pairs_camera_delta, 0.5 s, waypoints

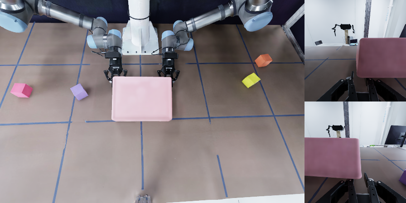R -211 -93 861, 4 100 -7, -100 3 -8, 36. L 96 -94 875, 0 100 -7, -100 0 -4, 36. Camera 807, 5 -42 -91

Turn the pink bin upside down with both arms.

R: position x=+1 y=-1 z=+41 rotation rx=+5.7 ry=+0.6 rz=+1.3 grip=-1 | L: position x=-6 y=+0 z=+39 rotation rx=+5.6 ry=-0.9 rz=-0.6 grip=-1
